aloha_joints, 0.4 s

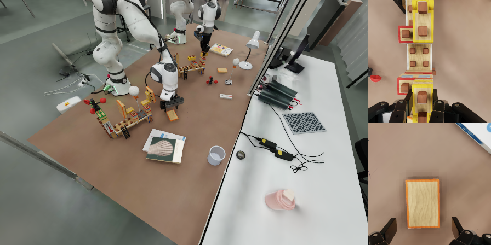R joints 16 15 -20 -138 11 150 26, 495 -567 57, 0 -2 -100, -61 -79 2, 85. L joints -44 23 -2 -100 2 122 83, 466 67 190, -1 0 -100, -77 64 1, 32. Camera 865 -1173 860, -23 55 -80, 89 46 6
[-0.771, 0.404, -0.036, -1.753, 0.044, 2.133, 1.454, 0.36, 0.286, 0.254, -0.351, -2.401, 0.184, 2.616, 0.458, 0.96]

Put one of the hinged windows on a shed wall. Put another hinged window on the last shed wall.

[-0.774, 0.398, -0.030, -1.758, 0.045, 2.132, 1.448, 0.00, 0.281, 0.252, -0.346, -2.394, 0.217, 2.608, 0.445, 0.96]
